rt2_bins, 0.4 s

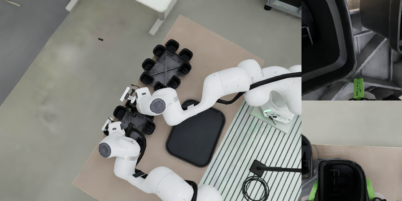R 703 69 77, 41 2 -91, 5 -100 0, 62. L 645 188 40, -5 -47 -88, 0 -88 47, 0. Camera 465 289 1528, 11 -19 -97, -86 -51 0

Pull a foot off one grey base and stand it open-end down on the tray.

0 129 128 136 128 128 128 193 128 128 128 128 128 128 255
